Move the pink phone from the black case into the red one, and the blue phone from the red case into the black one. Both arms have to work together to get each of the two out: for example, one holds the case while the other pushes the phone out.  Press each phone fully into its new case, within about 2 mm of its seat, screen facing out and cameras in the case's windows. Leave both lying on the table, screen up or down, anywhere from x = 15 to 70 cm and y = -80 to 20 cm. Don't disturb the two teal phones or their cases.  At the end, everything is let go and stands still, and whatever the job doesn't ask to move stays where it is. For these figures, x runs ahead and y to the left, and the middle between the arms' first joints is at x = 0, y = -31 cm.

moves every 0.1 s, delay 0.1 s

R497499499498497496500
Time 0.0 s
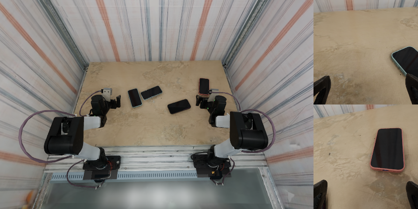C561 R578695375487538591598516507094 L424697373509546588599502489094

R494498497495493493500
R488494495492487487500
R484486496491481481500
R477480496489474477500
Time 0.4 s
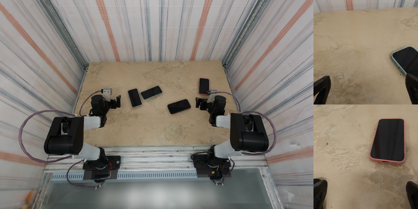C561 R578697373486546587599510511094 L424697373509546588599502489094

R472485492485469474500
R469493485482465472500
R469499480480463472500
R469502477480461473500
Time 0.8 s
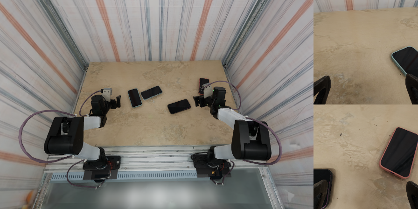C561 R571690375478561576593488536094 L424697373509546588599502489094

R470501476481459475500
R471506475481458477500
R471511474479457479500
R471513472479455481500
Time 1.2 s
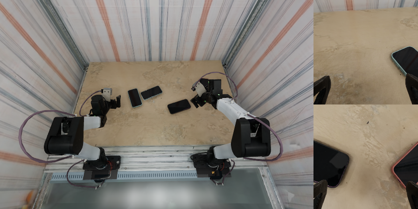C561 R562688374471578556568475569094 L424697373509546588599502489094

R471511473480454483500
R472510472481454486500
R473510471481454488500
R475510471482457491500
